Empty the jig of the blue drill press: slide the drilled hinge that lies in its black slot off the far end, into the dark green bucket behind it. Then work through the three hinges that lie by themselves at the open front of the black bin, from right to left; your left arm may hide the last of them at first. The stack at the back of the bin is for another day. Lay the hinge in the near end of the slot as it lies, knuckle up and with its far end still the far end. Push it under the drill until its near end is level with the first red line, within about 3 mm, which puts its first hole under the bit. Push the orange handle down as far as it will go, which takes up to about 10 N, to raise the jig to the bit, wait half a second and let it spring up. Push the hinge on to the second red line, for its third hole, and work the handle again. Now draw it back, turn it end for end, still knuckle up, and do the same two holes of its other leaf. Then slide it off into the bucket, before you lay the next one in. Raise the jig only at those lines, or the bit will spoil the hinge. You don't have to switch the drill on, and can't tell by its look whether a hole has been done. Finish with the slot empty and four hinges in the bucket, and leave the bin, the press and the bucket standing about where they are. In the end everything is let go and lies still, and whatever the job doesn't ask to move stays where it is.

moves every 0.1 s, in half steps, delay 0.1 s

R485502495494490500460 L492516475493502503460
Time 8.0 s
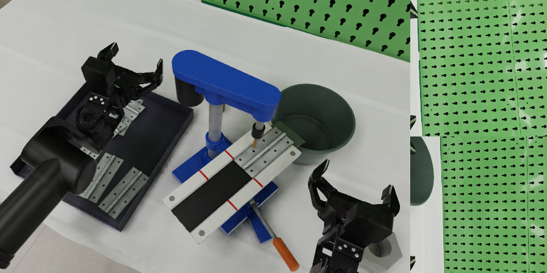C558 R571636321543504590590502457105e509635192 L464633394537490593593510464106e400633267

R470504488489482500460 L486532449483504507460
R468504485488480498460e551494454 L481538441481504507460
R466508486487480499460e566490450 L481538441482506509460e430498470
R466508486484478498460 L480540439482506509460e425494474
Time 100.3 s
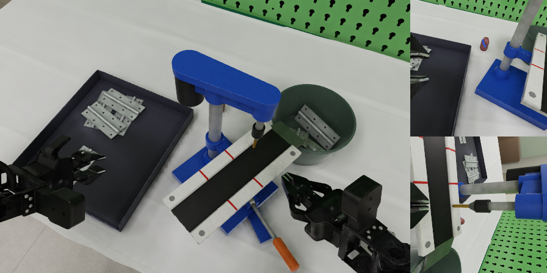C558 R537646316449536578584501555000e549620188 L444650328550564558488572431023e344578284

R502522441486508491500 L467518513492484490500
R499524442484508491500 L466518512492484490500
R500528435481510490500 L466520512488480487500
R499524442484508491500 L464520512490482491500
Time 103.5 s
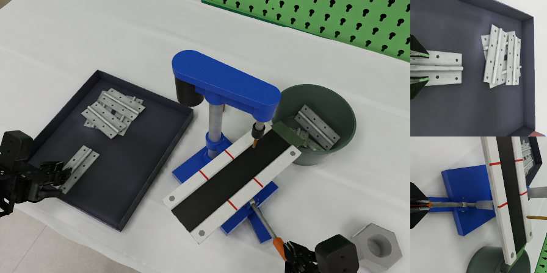C558 R539663288470565570592500540000e550615166 L412684340537570561586500449023e341580280

hold
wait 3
L502512506
L504522511
L506520509
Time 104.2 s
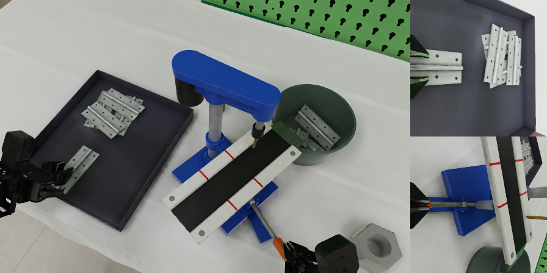C558 R539663288470565570592500540000e550615166 L412685341537570561586500449023e342581281

L504512505502500499494
L501510502500500500494
L499508498500500500479
L499506496500502500482
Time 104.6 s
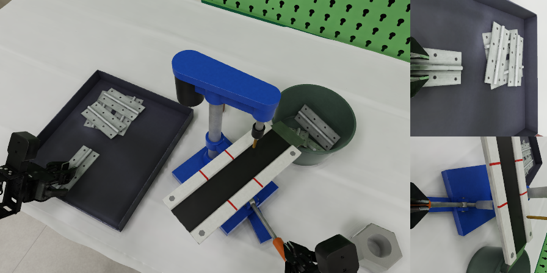C558 R539663288470565570592500540000e550615166 L413687342537569562586500449014e343584281

L499504496500502500491
L497502497498500501494
L497488497498500501494
L497472497498500501494
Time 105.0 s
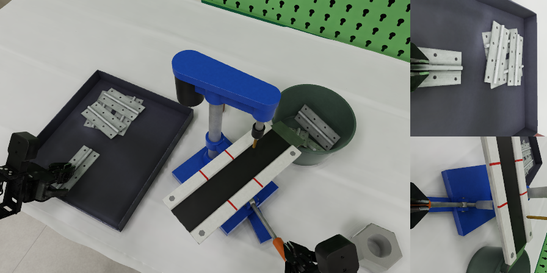C558 R539663288470565570592500540000e550615166 L414687342537570561586500449007e343584281

L497474503
L499486507
L500496504
L498496505
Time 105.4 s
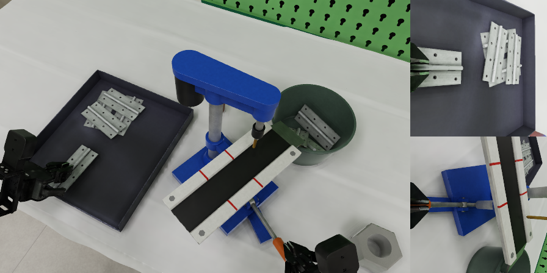C558 R539663288470565570592500540000e550615166 L413685341537570561586499449008e342581281

L498496505
L499498503
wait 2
L503458501
L504416500
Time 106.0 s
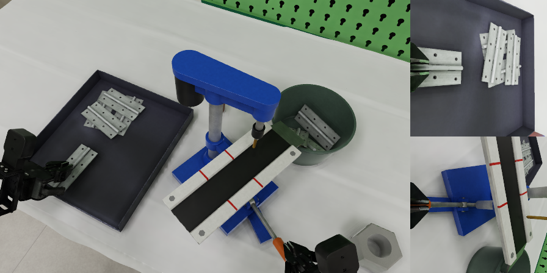C558 R539663288470565570592500540000e550615166 L413683341537570561586499449008e342580281

L527406498504502499493
L549422489503504501493
L565446480500506500493
L567456484501506497493
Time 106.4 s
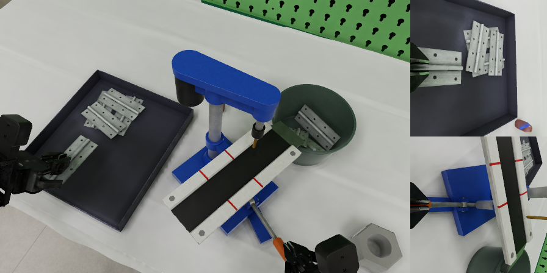C558 R539663288470565570592500540000e550615166 L419668340537571561585501448008e339572280

L564468483
L568470481501506497493
L572468480501506497493
L569468479499506498493
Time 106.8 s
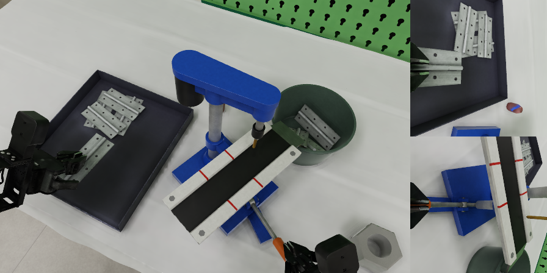C558 R539663288470565570592500540000e550615166 L431661336538570560584501445008e341574282

L570466481501506497493
L571466483501506497493
L570468481499506496493
L570466481
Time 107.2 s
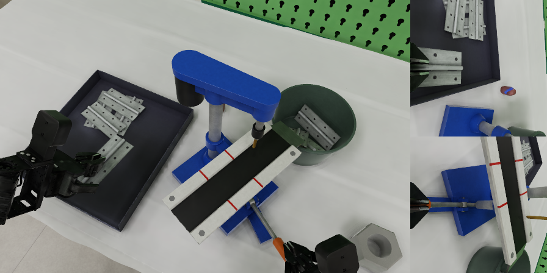C558 R539663288470565570592500540000e550615166 L444656332540570558582501443008e345579286

L570466481501506497493
L571466478501508497493
L570466481e537548517
L572464480501506497493e543550517
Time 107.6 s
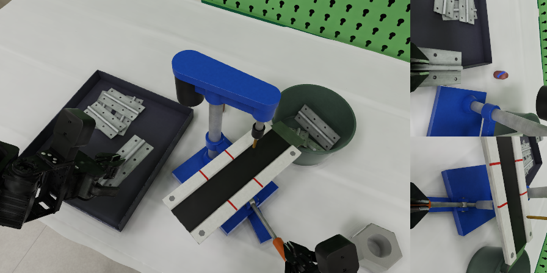C558 R539663288470565570592500540000e550615166 L456650329542570557580501440008e351586290

L570470476499506496493
L567476473499506498493
L571476472501508497493
L566480471499508498493
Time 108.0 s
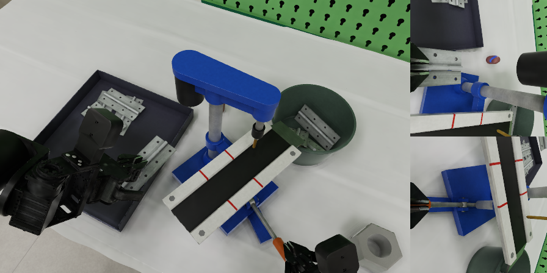C558 R539663288470565570592500540000e550615166 L469644324544570556578501438008e360594293

L561490465499510498493
L564496460499512498493
L558502457500512500493
L558506455500512500493
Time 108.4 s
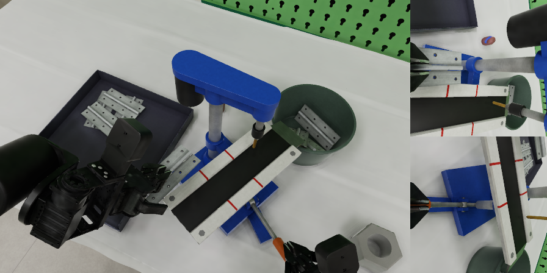C558 R539663288470565570592500540000e550615166 L481642318548570553574500432008e370601296

L558512451499514498493
L555512450499514498493
L545522461498510501493
L538528470500508500493
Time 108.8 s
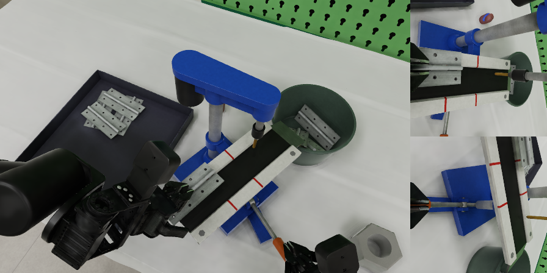C558 R539663288470565570592500540000e550615166 L491645309553570549568500427008e379606297

L521528483
L509524490496502501493
L506518498
L508514499
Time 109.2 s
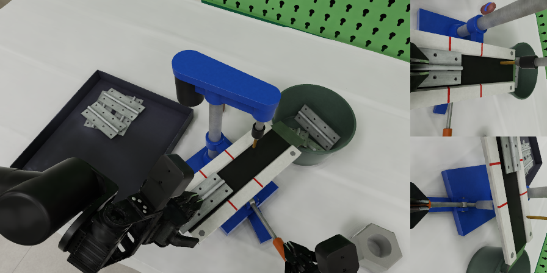C558 R539663288470565570592500540000e550615166 L495649307553570548566500425008e382608297

L516508507
L523502514
L540500529
L554496543
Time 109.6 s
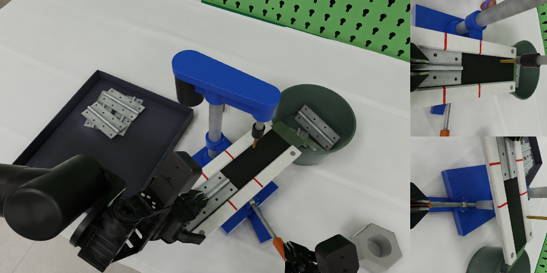C558 R539663288470565570592500540000e550615166 L498651309553571547566500425007e386609297

L551494542
L545494536
L539496532
L535496527e533504502
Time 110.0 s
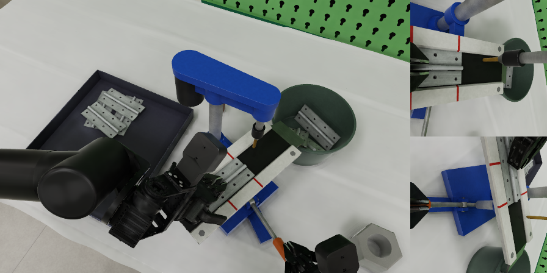C558 R539663288470565570592500540000e550615166 L507651317553571547566500425008e394608300

L529496523e528504500
L524498516
L519500510
L514500509
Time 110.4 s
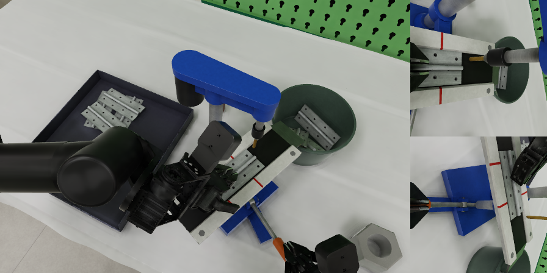C558 R539663288470565570592500540000e550615166 L512651322553570547566500425008e399608300

L514502507
L514502507
L514504507
L512504508
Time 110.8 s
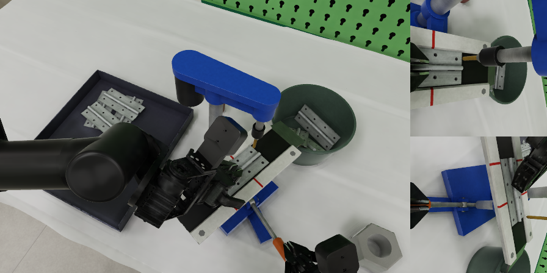C558 R539663288470565570592500540000e550615166 L514651324554570547566500425008e401608300

L508502503
hold
hold
hold
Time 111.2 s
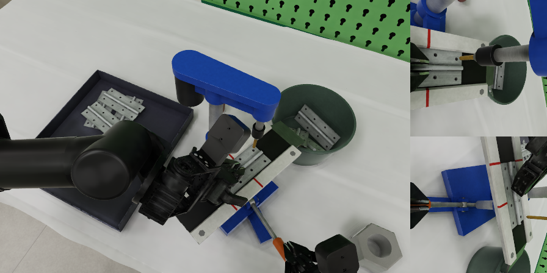C558 R539663288470565570592500540000e550615166 L516651325553570547566500425008e402608301

hold
R499506498 L501500497500502500514
R499512498 L501502497500502500511
R501534493 L499486498500500500508
R502550488 L499470498
R502560484 L487474488
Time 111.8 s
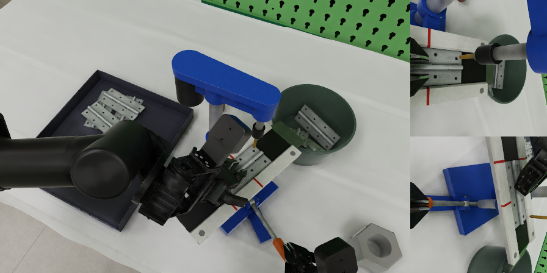C558 R539666288470563571592499540000e549615165 L515650324553571547566500425017e402608301

R504568477 L471490477
R503558481 L460506469
R500550485 L460508469500500500500
R498532490 L475506482
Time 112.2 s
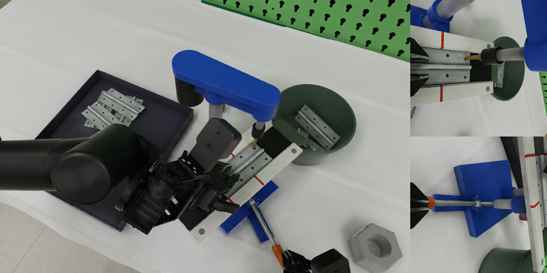C558 R540675287470563572592499540000e547617165 L511647320554570547566500425017e398608300

R499526487 L491506493
R500526485494502500500 L497502499
R500526485494502500500
R500526485494502500500
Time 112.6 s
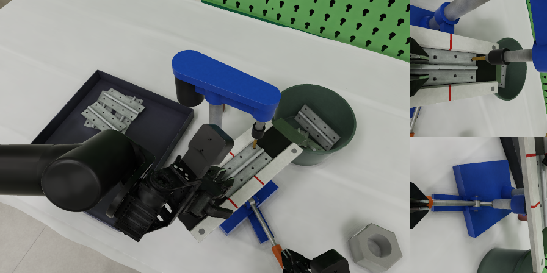C558 R540675287469562572592498540000e547617165 L509647318554570547566500425017e396608300

R500526485494502500500
R499506487494502500500
R498484490492502501500
R497466497
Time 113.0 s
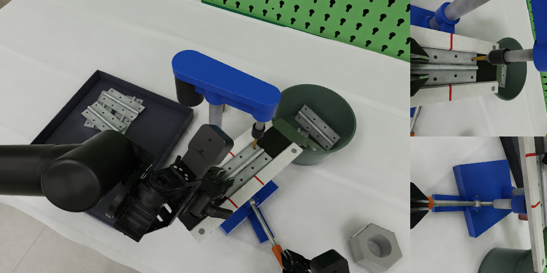C558 R540675287470563572592500539000e547617165 L509647318554570547566500425017e396608300

R498456505
R497454508 L500514500
R497454510 L500528500
R500474506 L497528499
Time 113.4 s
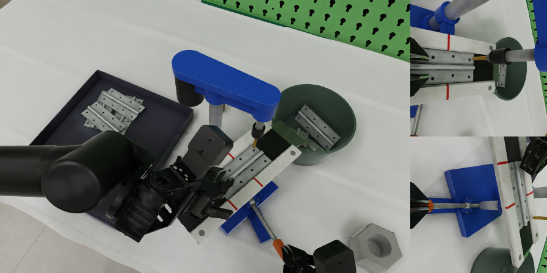C558 R538666288469564570592501539000e549615165 L509649318554569547566500425017e395609299

R503490503 L497518499
R504496500 L500506500500500500483
R504498500 L498504501500500500483
R503498501 L501498502500500500492
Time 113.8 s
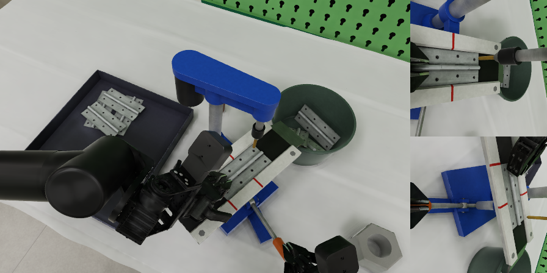C558 R538664288470564570592501539000e549615165 L508651318554570547566500425008e395610299

L501496504500500500493
L517494517500500500493
L533494530500500500493
L541494533
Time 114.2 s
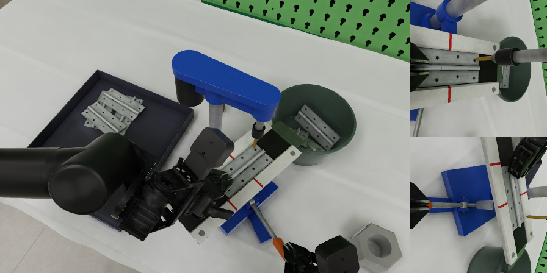C558 R539664288470564570592501539000e550615165 L510651320554570547566500425007e397609299

L538494530
L532494526
L528494521
L525494518
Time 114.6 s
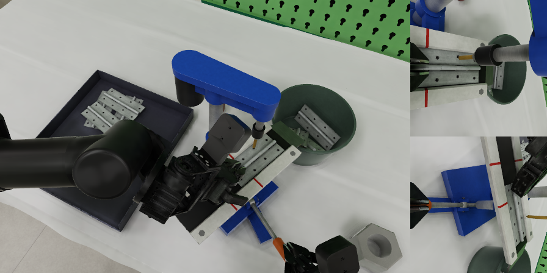C558 R539663288470564570592501539000e550615165 L516651325554570547566499425007e403608301

L518494512
L514496509
L514498509
L515498511
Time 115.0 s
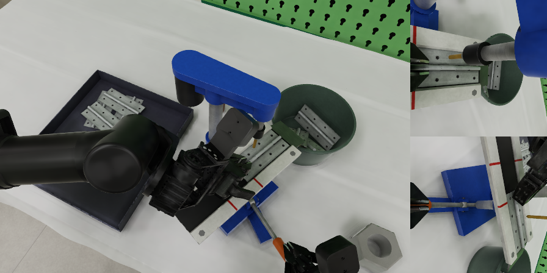C558 R539663288470564570592501539000e550615165 L519651328554570547566500425007e406607301

L515498511
L514500507
L509500505
L504500500
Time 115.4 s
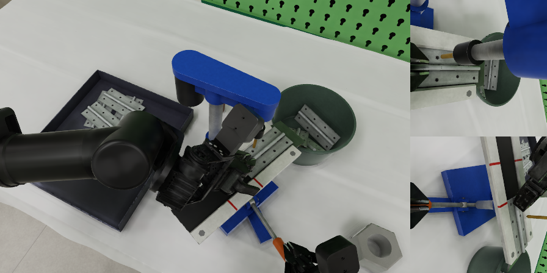C558 R539663288470564570592500539000e550615165 L521652330554570547566500425007e408606301

hold
hold
R500506500 L502500499502500499514
R500512500 L502500499502500499511
R502534495 L501484497500502500509
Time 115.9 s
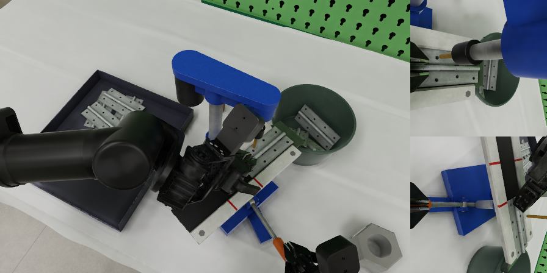C558 R539664288470564571592500539000e549615165 L522652330554570547566500425012e408606302

R502552488 L502466499
R499562481 L501470504
R500572474 L500486504
R498562479 L497498503
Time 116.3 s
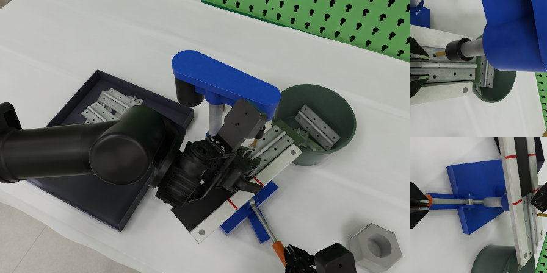C558 R540671288470563572592499539000e548616165 L522648329555570547565500424017e409605302

R496552484 L497500503
R495534487 L497500503
R495528487 L497500503
R496526484494500500500
